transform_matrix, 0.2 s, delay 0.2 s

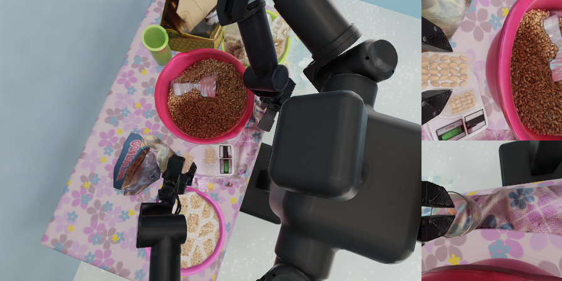R 80 -270 124, -1 -14 -99, 100 -9 1, 10. L 324 84 172, 3 -54 -84, -100 -6 0, 52. Camera 216 84 1027, 5 -14 -99, -94 -34 0
right matrix: 0.088 0.996 -0.008 0.080 0.986 -0.088 -0.143 -0.270 -0.143 0.005 -0.990 0.124; gripper: 0.010
left matrix: 0.054 -0.998 0.034 0.324 -0.840 -0.064 -0.538 0.084 0.539 0.000 -0.842 0.172; gripper: 0.052

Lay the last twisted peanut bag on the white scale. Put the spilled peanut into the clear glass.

right matrix: 0.222 0.975 -0.004 0.084 0.974 -0.222 -0.049 -0.279 -0.049 0.007 -0.999 0.112; gripper: 0.000
left matrix: 0.115 -0.992 0.059 0.320 -0.857 -0.129 -0.499 0.074 0.502 0.007 -0.865 0.148; gripper: 0.041
